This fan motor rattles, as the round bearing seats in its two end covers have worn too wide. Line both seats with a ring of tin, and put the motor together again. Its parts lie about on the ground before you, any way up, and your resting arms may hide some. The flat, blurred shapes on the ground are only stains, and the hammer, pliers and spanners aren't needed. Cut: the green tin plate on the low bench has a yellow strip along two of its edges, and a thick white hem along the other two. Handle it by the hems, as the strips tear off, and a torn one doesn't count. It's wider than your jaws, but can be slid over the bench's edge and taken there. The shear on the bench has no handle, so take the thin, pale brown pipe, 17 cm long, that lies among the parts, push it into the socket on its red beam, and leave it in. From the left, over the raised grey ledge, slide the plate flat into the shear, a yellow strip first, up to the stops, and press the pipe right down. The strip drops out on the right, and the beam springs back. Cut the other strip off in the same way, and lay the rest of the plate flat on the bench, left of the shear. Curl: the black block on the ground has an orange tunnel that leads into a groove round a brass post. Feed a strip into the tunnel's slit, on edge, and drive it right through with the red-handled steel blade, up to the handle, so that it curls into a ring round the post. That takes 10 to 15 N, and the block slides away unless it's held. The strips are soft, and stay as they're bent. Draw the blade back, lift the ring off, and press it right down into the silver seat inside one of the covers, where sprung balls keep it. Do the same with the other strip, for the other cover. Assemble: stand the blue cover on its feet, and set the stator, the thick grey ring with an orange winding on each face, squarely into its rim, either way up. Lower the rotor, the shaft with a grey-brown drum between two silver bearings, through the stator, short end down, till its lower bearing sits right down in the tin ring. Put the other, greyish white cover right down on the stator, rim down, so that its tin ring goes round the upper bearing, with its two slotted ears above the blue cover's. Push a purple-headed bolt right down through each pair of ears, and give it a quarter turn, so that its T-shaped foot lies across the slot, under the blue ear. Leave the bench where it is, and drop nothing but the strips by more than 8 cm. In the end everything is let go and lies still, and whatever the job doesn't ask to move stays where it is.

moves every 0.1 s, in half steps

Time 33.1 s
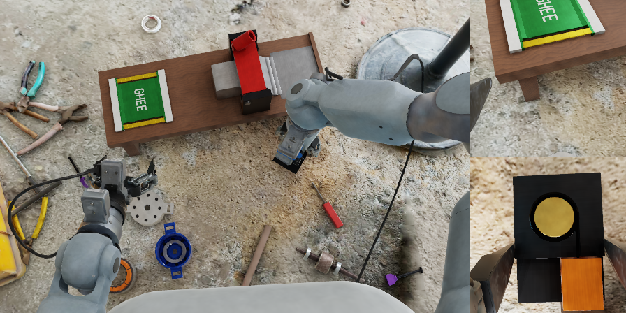C573 R539785342501600502414500552070e585643302 L441746324506560580600501492102e424688175

R507496521508500495490
R510498523510500495490
R512498525510500495490
R510496525510500495490
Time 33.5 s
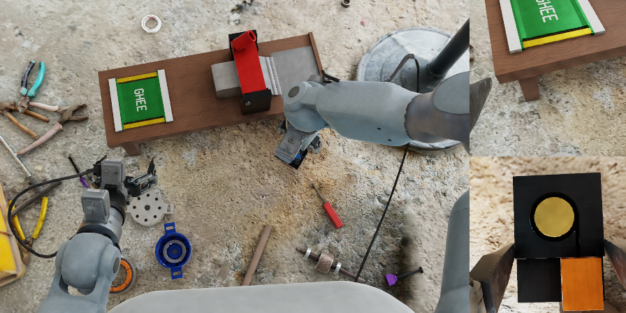C573 R541785344504600508414499552070e585643302 L441746324506560580600501492102e424688175

R508496523510500495490
R506496523508502495490
R508496523508502495490
R509496521506500494490
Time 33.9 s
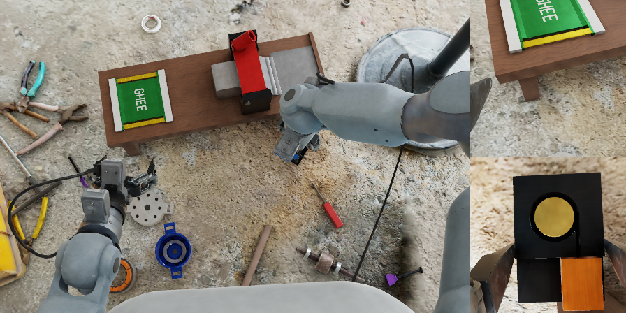C573 R541785347507599512415499552070e584643303 L441746324506560580600501492102e424688175

R509496515
R505496510
R505496510
R505496510
R505496510
R505496512
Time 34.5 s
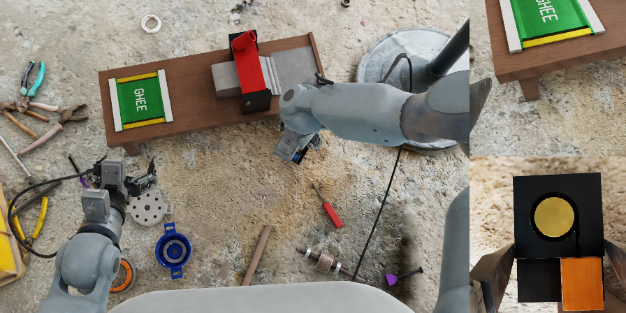C573 R542785347508599513415500552070e583643303 L441746324506560580600501492102e424688175

R503496510
R504498506
R504498504
R504498504
R502498504
R502498504
R511500491496506506490
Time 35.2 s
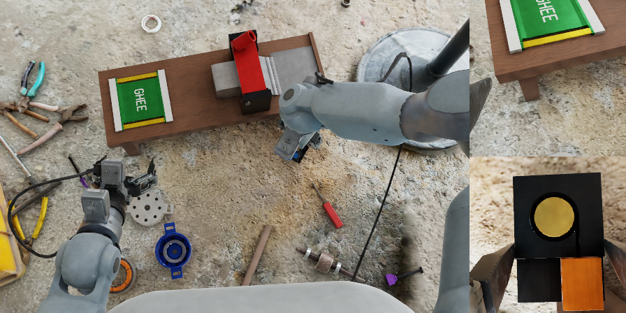C573 R542785348507599513415500553070e584643303 L441746324506560580600501492102e424688175

R516500479489512509490
R520500477489512509490
R509500489494506506490
R505500488494506504490
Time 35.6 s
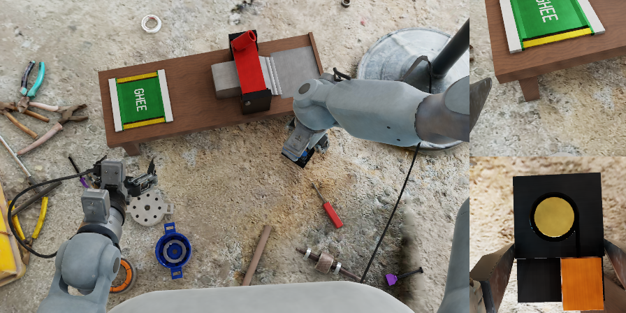C573 R545785344503600506419499558070e588642301 L441746324506560580600501492102e424688175

R503500486494506506490
R507502484494506506490
R511502485494508504490
R507502484494506506490
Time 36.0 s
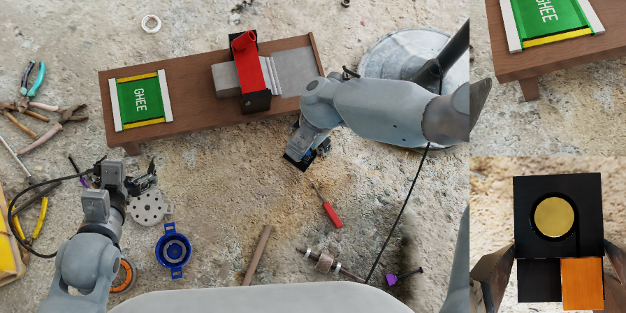C573 R547785341500600502421499562070e591642300 L441746324506560580600501492102e424688175

R505502486494506506490
R505502492496504504490
R500500496
hold
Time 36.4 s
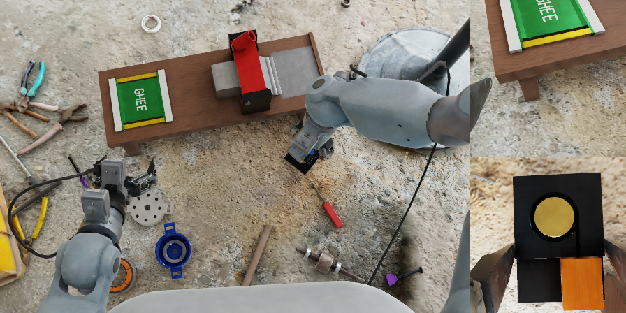C573 R548785340499600500422499563070e592643299 L441746324506560580600501492102e424688175

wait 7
R503502510
R505502520
R508500525
R506498523
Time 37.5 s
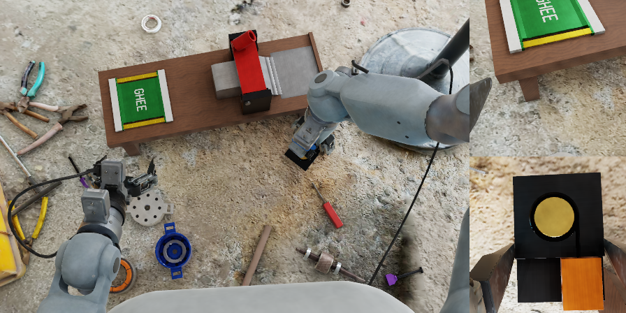C573 R548785343498600499423499563070e591643299 L441746324506560580600501492102e424688175

R505500516500502500490
R503500516
R505500516
R505500516
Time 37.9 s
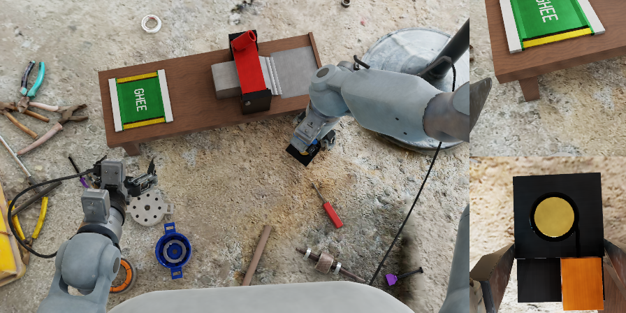C573 R549785346498600499423499564070e590643300 L441746324506560580600501492102e424688175

R503500510
R502500504
hold
hold
R483498487
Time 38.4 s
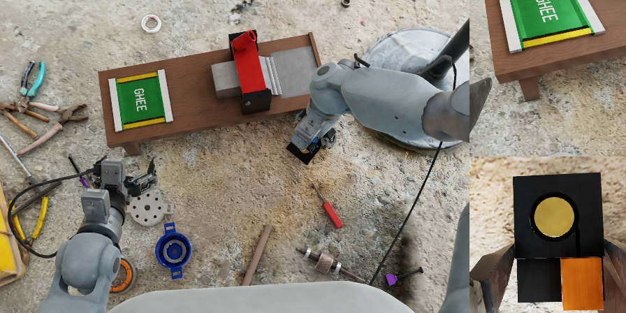C573 R549785347498600500423499564070e590644300 L441746324506560580600501492102e424688175

R464496471
R451494462
R446494464
R450496470500510504490
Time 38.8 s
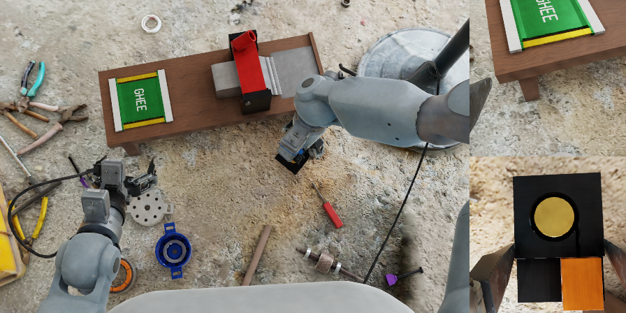C573 R541785340498600499424499565070e589644300 L441746324506560580600501492102e424688175

R452498470497520508490
R450502468495524512490
R452504468495528512490
R452504470497530512490
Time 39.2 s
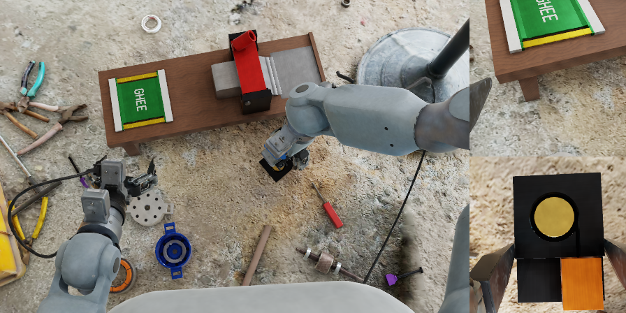C573 R531785334490600498439496579070e590647298 L441746324506560580600501492102e424688175

R450504470497528512490
R448504468495526512490
R446504468495528514490e514536477
R446504468495528514490e516538473
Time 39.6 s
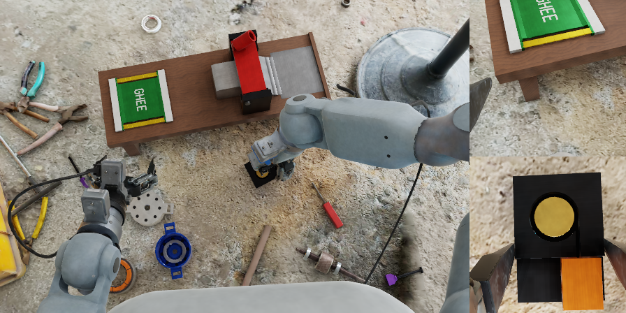C573 R522786328482598498457494590070e592653295 L441746324506560580600501492102e424688175

R446504466495528514490
R444504466495528514490
R444502466495528514490
R444502466495528514490
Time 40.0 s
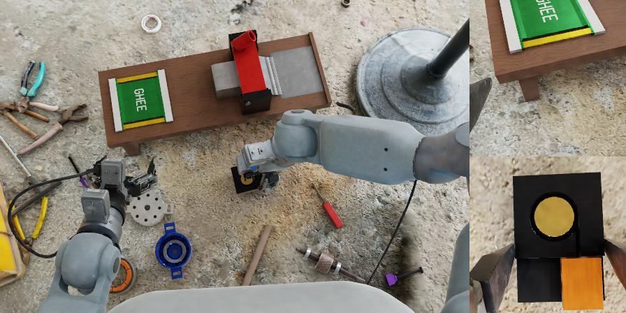C573 R513788322474597500478494597070e594660289 L441746324506560580600501492102e424688175

R442502466495528514490
R442500466495528514490
R440500464497528516490
R442500464497526516490
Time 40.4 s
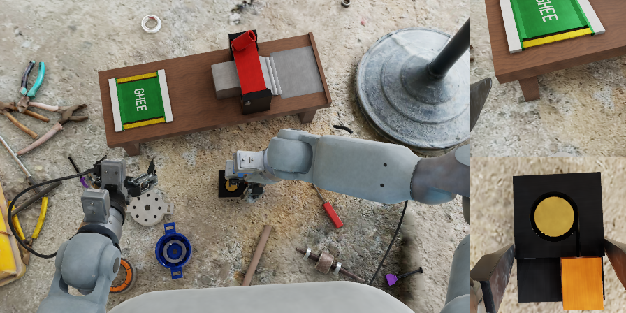C573 R504789317466594505501495600070e595667283 L441746324506560580600501492102e424688175

R446498464495522514490e498528478
R458496473495516510490e495514492
R463500481497510508490
R465504481499510508490
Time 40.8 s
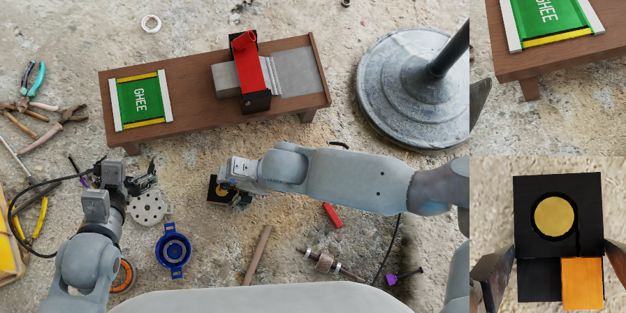C573 R498790313462592508513497599070e595671280 L441746324506560580600501492102e424688175

R471502482500508506490
R479504488
R480504493e489494513
R482506497e487490519
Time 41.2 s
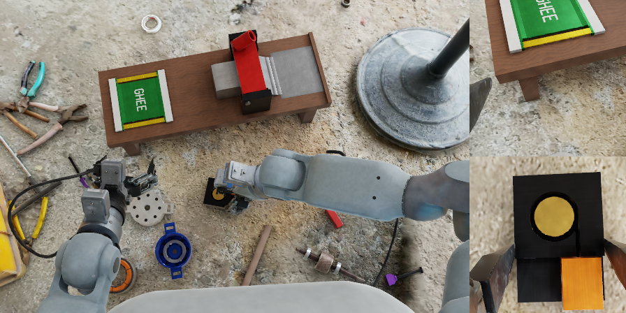C573 R496793311462592508517498599070e594672280 L441746324506560580600501492102e424688175

R486502497
R488500499
R486500499
R484502497
